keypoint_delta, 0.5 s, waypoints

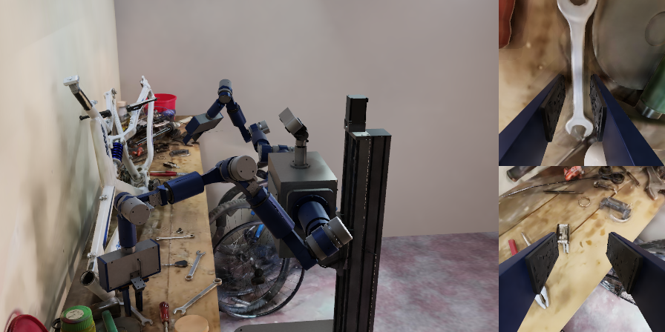R -264 718 2318, -54 72 43, 63 0 78, 50. L -306 843 1217, 0 100 0, -76 0 -64, 25. Base. Head 0 42. Camera 855, 0 34 94, 100 0 0

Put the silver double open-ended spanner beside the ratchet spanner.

R500500500503500504497500497 L499495502521500515482500483 B500500500 E500500
